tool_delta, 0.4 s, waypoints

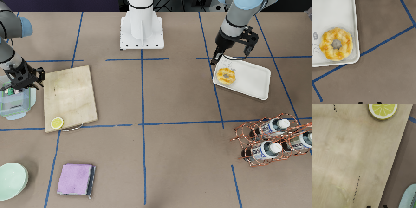R -524 723 407, -1 100 0, -81 -1 -59, 20. L 286 605 488, 1 100 0, -45 0 -89, 24. Camera 810, 4 91 41, 100 -4 0

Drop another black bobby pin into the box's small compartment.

R505459552501500532499 L500501500500499500501
